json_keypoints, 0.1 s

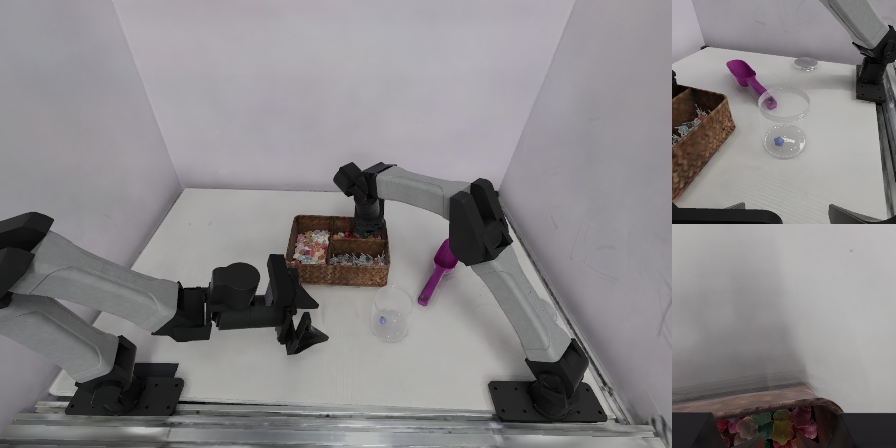R 426 -94 41, 51 -17 -85, -15 -98 10, 27. L 112 38 99, 28 -90 -33, -96 -29 -1, 73. Camera -250 2 678, 75 0 -66, 1 -100 1
{"right": {"points": [364.8, -73.7, 142.6, 429.2, -70.7, 38.8, 422.0, -116.7, 43.5]}, "left": {"points": [78.4, 146.3, 138.3, 67.1, 24.3, 98.4, 156.5, 51.7, 99.0]}}

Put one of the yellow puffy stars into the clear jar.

{"right": {"points": [367.3, -73.4, 134.7, 431.6, -69.5, 30.5, 424.0, -117.8, 35.6]}, "left": {"points": [78.5, 146.2, 138.2, 67.4, 24.3, 98.4, 156.5, 51.7, 99.1]}}
